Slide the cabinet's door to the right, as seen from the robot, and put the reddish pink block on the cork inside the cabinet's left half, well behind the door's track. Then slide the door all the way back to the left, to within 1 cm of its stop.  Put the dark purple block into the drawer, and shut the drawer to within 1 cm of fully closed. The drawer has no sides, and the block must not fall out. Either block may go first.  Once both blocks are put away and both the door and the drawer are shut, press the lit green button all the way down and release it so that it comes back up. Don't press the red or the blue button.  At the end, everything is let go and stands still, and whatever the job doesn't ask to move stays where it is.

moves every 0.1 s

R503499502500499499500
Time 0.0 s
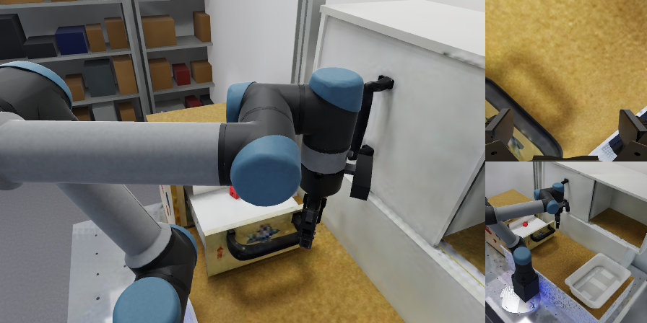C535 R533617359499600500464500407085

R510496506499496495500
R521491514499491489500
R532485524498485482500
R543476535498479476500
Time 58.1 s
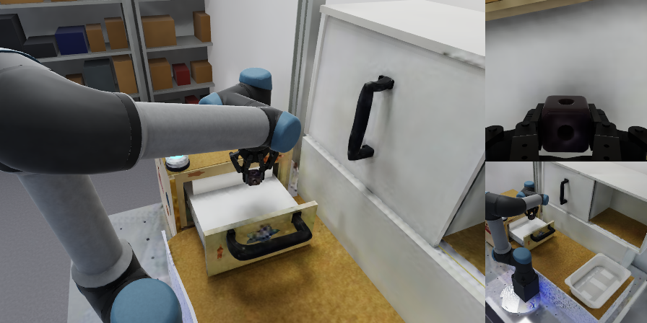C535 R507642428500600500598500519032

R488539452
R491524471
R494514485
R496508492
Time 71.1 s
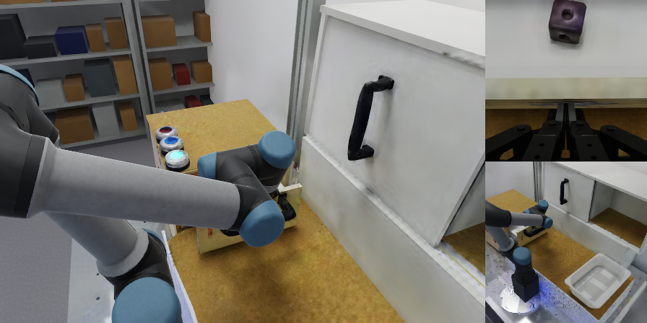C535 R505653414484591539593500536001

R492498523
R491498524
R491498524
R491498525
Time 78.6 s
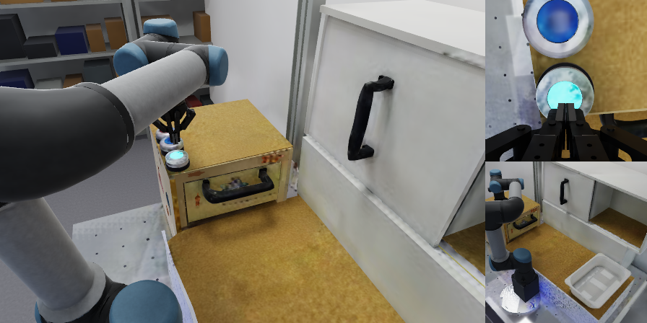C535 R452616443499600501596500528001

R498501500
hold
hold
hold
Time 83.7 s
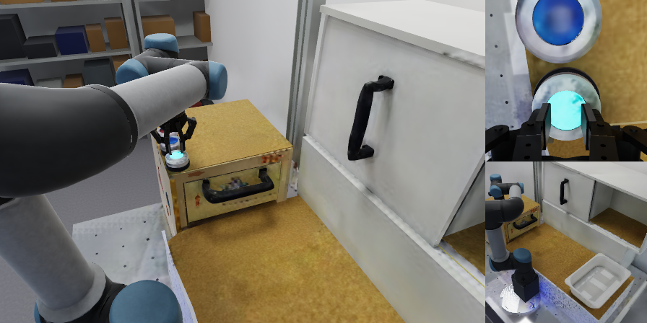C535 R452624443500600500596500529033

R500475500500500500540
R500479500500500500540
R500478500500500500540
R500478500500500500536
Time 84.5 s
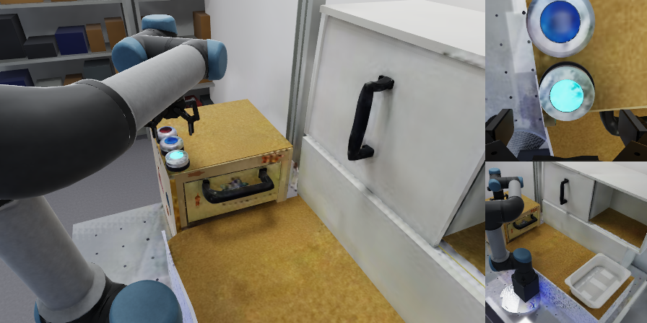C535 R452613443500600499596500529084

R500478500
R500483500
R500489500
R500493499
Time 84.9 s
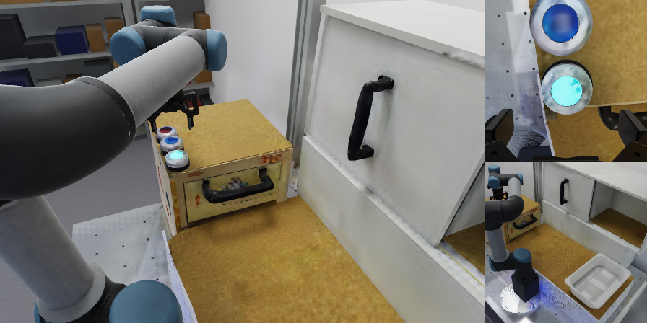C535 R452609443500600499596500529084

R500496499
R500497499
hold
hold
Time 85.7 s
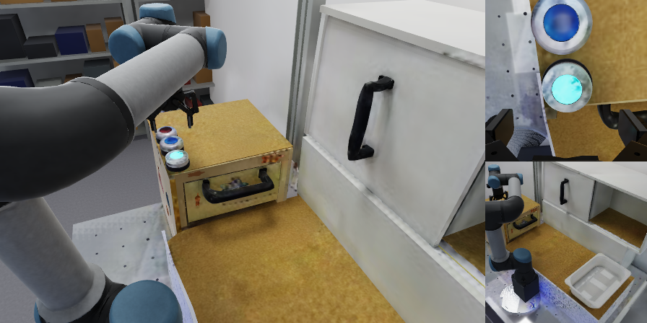C535 R452608443500600500596500529084

hold
hold
hold
hold
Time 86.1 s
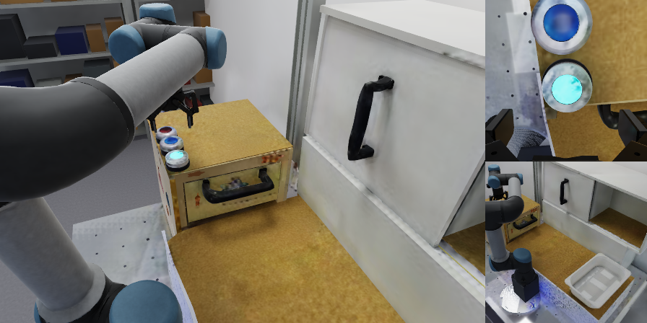C535 R452608443500600500596500529084

hold
hold
hold
hold
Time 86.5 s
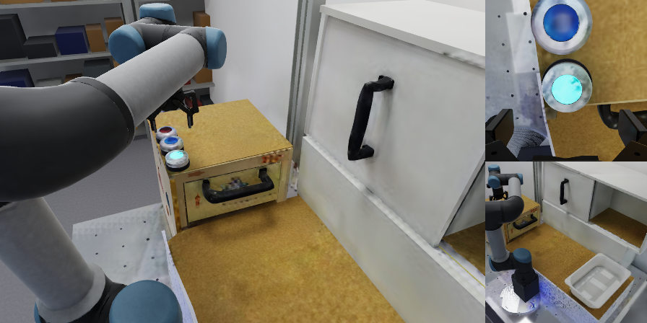C535 R452608443500600500596500529084

done
